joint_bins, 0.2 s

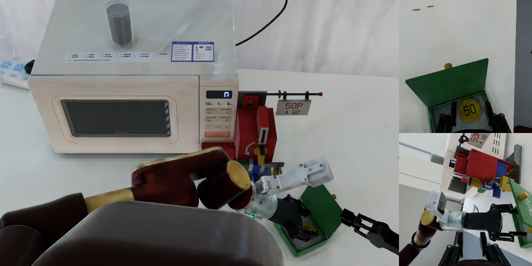R joints -25 65 4 -96 106 37 42, 396 -264 171, 55 83 -11, 23 -27 -94, 27. L joints -63 6 84 -69 -49 34 -17, 449 -217 44, 15 -70 -69, -98 -21 0, 46. Camera -46 -22 939, 63 5 -78, 8 -100 0

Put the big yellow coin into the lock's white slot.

128 128 128 128 128 128 128 94 130 127 130 133 130 124 127 167
